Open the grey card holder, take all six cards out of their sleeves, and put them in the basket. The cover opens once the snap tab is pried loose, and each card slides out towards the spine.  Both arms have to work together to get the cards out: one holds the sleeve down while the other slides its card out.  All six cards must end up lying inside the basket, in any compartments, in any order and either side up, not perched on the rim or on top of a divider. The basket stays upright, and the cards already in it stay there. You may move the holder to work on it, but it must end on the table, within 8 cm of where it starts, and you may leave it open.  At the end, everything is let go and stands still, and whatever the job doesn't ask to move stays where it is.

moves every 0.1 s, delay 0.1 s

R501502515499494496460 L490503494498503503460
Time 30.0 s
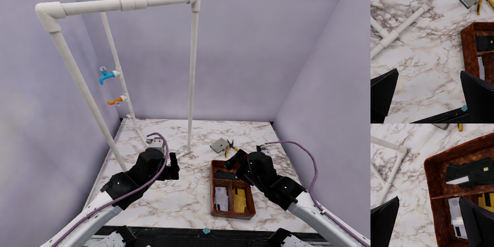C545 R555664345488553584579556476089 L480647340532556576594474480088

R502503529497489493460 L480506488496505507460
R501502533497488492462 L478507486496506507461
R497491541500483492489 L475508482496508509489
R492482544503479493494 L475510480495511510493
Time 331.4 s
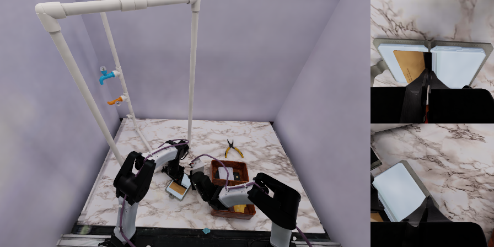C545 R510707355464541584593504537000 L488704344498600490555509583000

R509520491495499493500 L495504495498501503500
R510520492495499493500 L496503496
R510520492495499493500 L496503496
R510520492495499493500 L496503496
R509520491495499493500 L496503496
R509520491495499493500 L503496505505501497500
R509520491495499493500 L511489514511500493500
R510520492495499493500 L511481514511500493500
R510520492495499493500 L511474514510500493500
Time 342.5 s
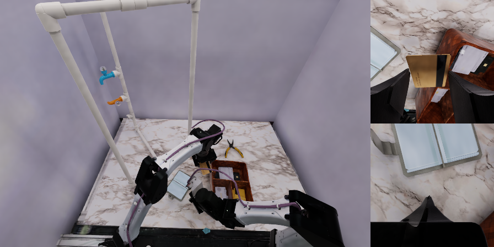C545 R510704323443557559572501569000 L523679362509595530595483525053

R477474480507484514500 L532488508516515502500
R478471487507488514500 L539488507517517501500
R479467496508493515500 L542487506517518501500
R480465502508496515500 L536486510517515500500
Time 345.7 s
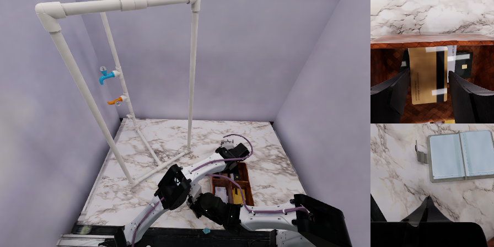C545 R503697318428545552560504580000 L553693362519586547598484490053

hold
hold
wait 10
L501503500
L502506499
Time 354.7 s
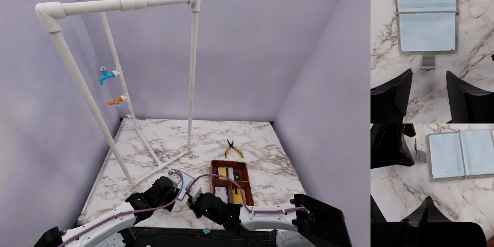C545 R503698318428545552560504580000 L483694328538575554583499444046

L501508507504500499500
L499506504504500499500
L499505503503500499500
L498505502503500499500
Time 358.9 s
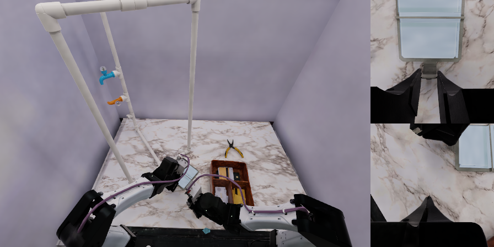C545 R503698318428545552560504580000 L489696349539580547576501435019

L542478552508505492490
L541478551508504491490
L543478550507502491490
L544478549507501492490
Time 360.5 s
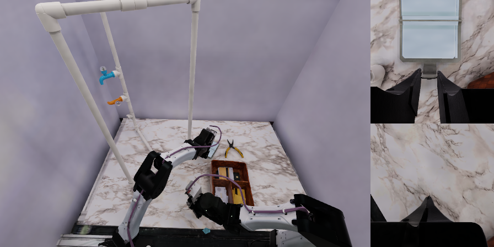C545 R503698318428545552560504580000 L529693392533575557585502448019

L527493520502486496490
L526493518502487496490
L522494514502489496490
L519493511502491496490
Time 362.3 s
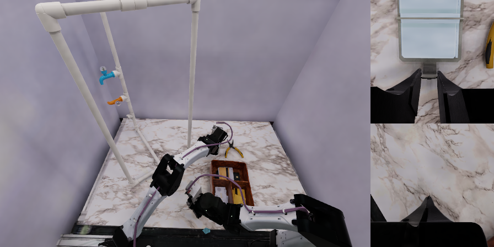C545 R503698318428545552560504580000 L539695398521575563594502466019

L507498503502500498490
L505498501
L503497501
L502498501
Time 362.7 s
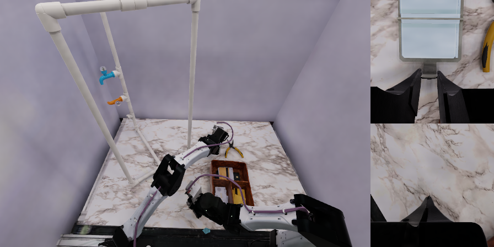C545 R503698318428545552560504580000 L541696398521574564594501467019

L502497500
L501498500
L501498500
L501498500
L500498500
L500498500
L501498500
L500498500
L500498500
L500498500
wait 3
L500498500500500499525
L500498500500500499525
L500498500500500499524
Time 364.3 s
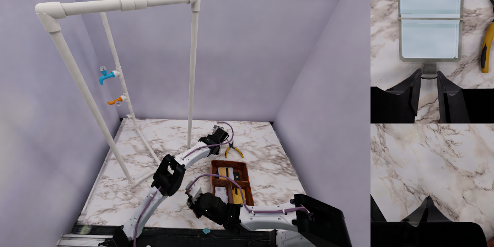C545 R503698318428545552560504580000 L541695398522574564594501467030

hold
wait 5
L496485497499502501500
L495471495498504502500
L487457488496506502500
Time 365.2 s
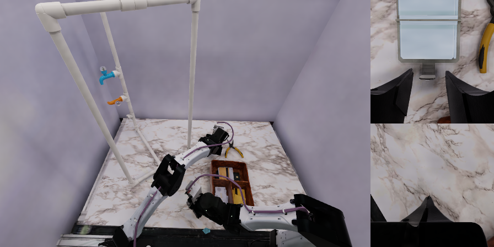C545 R503698318428545552560504580000 L542695398523574564594500466043

L481441484496508502500
L472434475496509502500
L464430469496510502500
L457447465495509503500
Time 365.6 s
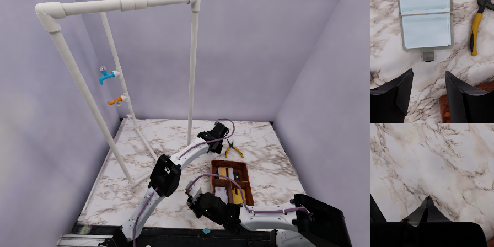C545 R503698318428545552560504580000 L539682394527576559591499459043

L457469464494508505500
L462490467493507506500
L474504476493506506500
L478507480493505505500
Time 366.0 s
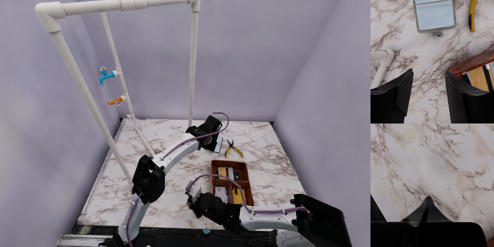C545 R503698318428545552560504580000 L529668385530577556589499454043

L479504483495504504500
L478500483496503503500
L479493485497503502500
L483491488498503501500
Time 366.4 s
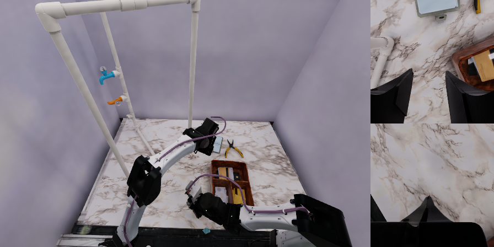C545 R503698318428545552560504580000 L525670380529581551587500450043

L484494490498502501500
L484499489497502502500
L485501490497502503500
L485500490497502503500
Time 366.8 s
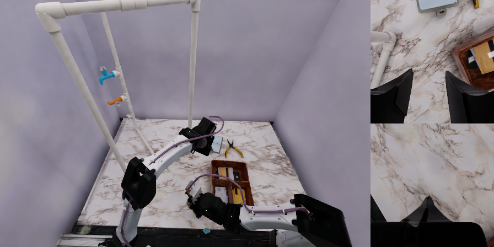C545 R503698318428545552560504580000 L523668378531580551586499449043

L486499492498502502500
L487500493498501502500
L489500495498501502500
L491501497
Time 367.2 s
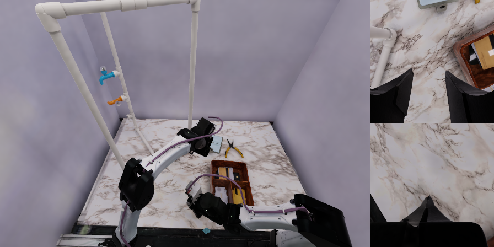C545 R503698318428545552560504580000 L521667377531581550585499448043

L492501497
L491501497
L492501497
L493501497
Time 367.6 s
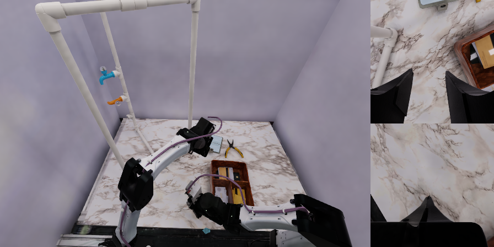C545 R503698318428545552560504580000 L520667377531581550585500447043

L497501497
L499501498
hold
hold
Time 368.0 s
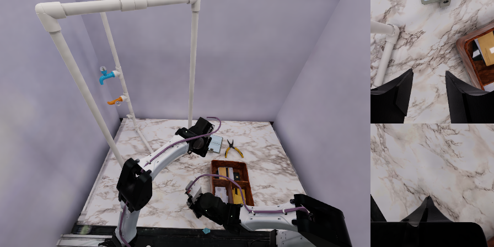C545 R503698318428545552560504580000 L519667376530582549585500447043

hold
hold
hold
hold
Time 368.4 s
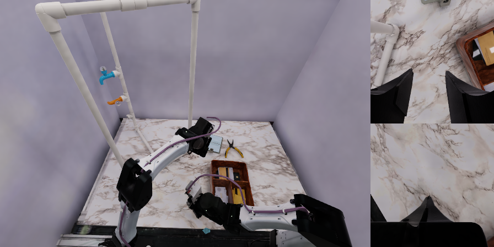C545 R503698318428545552560504580000 L519667376530582549585500447043

hold
hold
hold
hold
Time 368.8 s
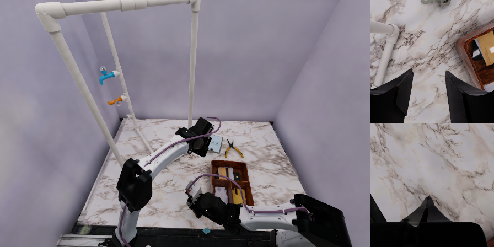C545 R503698318428545552560504580000 L519667376530582549585500447043

hold
hold
hold
hold
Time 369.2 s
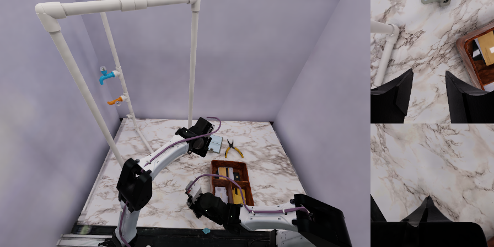C545 R503698318428545552560504580000 L519667376530582549585500447043

done
